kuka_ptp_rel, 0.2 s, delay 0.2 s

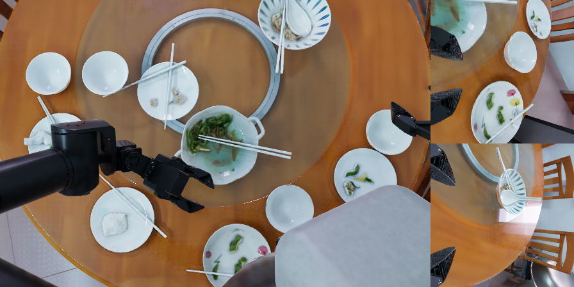R joints 18 -7 -29 -152 18 70 61, 377 -343 215, 79 21 -58, 26 -97 0, 92. L joints 69 126 22 -111 30 -24 -34, 221 137 104, -38 -60 -70, -82 57 -5, 44. Camera 169 123 1002, 19 -3 -98, -14 -99 0

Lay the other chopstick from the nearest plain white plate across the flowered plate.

L: PTP_REL {A1 -0.49, A2 -5.02, A3 0.69, A4 5.44, A5 -7.44, A6 -5.90, A7 -5.34}
L: GRIP(44.3)
